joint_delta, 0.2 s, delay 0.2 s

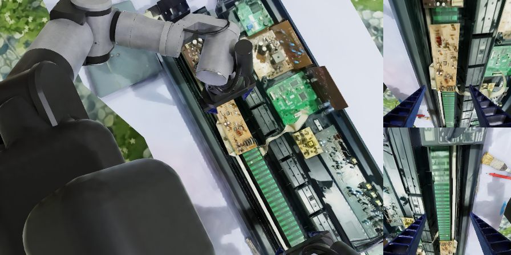R joints -25 -46 25 -106 -52 87 36, 333 -220 161, 7 9 -99, -100 0 -7, 77. L joints -31 44 -33 -100 54 81 -40, 354 163 149, 7 -17 -98, 100 -1 8, 77. Camera 151 -15 1227, 8 15 -99, 89 -45 0

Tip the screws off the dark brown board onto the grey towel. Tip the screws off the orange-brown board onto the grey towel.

R500500500500500500500501 L506493513498493511505501
